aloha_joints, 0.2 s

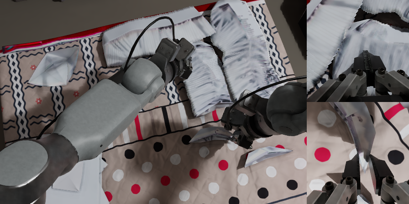R joints 49 41 -131 110 92 -21 5, 365 -249 40, 12 14 -98, 75 -66 0, 16. L joints -6 -89 75 -52 -78 21 2, 611 -216 38, 35 -55 -76, -84 -53 -1, 0. Camera 150 42 1137, 32 -11 -94, -32 -95 0
[-0.099, -1.552, 1.302, -0.904, -1.359, 0.372, 0.044, 0.00, 0.857, 0.718, -2.286, 1.928, 1.612, -0.368, 0.080, 0.16]

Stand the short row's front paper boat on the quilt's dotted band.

[-0.097, -1.552, 1.298, -0.904, -1.354, 0.374, 0.044, 0.00, 0.859, 0.723, -2.296, 1.958, 1.584, -0.362, 0.091, 0.14]
